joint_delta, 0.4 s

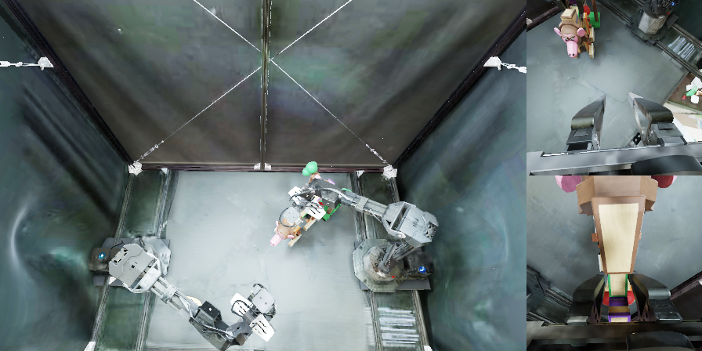R joints -35 3 19 9 67 -83, 178 -160 113, -10 9 -99, 70 71 0, 31. L joints -33 21 -17 44 78 -88, -153 -21 221, 48 -51 -71, -68 -73 6, 37. Camera -223 8 1241, 45 -1 -89, 1 -100 2

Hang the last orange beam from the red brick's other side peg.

R500500500500500500515 L500501498499503500514
